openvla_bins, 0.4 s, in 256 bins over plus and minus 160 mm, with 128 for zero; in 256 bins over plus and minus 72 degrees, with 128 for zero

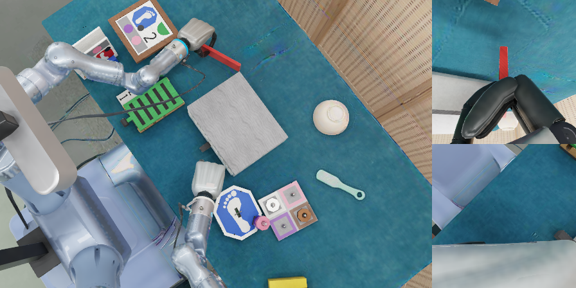R -46 105 1095, -44 12 89, 16 -96 21, 41, tips -23 87 123, -41 119 147, -39 76 93, -50 75 74, -64 75 60. L -20 -300 1213, 49 36 79, 50 -86 9, 9, tips 9 97 113, 33 103 144, 30 71 85, 43 79 70, 57 75 56. Camera 1217, 0 -17 -99

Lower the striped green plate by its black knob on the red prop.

58 76 153 130 131 98 110 128 128 128 128 128 128 128 128 128 128 128 128 128 128 128 72 122 99 137 134 142 0 128 128 128 128 128 128 128 128 128 128 128 128 128 128 128
